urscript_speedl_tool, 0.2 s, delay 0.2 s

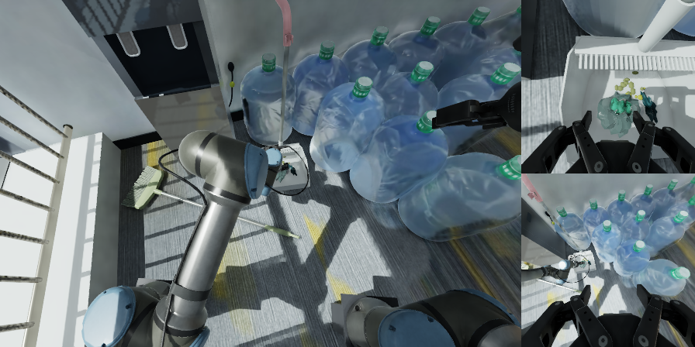R 364 339 281, 3 87 49, 100 0 -5, 88. L 30 1023 568, 5 94 34, 99 -10 10, 82. Camera 1065, -4 88 47, 100 5 0

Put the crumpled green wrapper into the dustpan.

speedl(in_tool([0.000, 0.000, 0.000, 0.00, 0.00, 0.00]), a=5) # right
rq_move(0) # right
speedl(in_tool([-0.038, 0.025, -0.222, 0.00, 0.00, 0.00]), a=5) # left
rq_move(18) # left
